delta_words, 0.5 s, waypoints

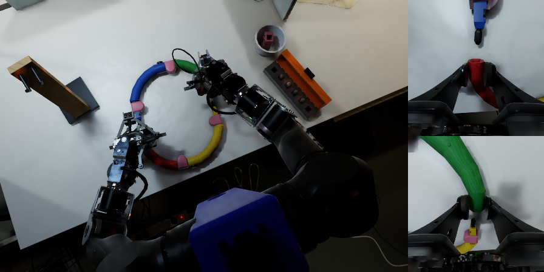R 20 897 311, -5 99 16, 96 0 29, 30. L -199 896 135, -6 97 23, 97 0 25, 30. Camera 919, 0 99 16, 100 0 0

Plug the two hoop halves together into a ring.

R left 1 up 2 tipaway 0 close 30 L up 4 away 3 tipaway 0 close 30
